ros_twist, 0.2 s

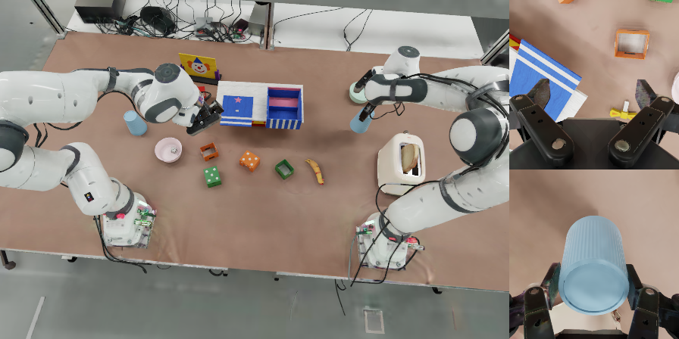R 458 -445 165, -1 1 -100, 81 -59 -1, 60. L 304 205 241, 18 -18 -97, -51 82 -25, 85. Camera -292 -4 1190, 40 2 -92, 8 -100 2

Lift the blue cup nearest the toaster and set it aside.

right_twist: {linear: {x: 0.090, y: -0.105, z: 0.025}, angular: {x: -0.01, y: -0.01, z: 0.00}}
right_gripper: {position: 0.019}
left_twist: {linear: {x: 0.026, y: 0.087, z: 0.024}, angular: {x: 0.01, y: 0.14, z: 0.41}}
left_gripper: {position: 0.085}
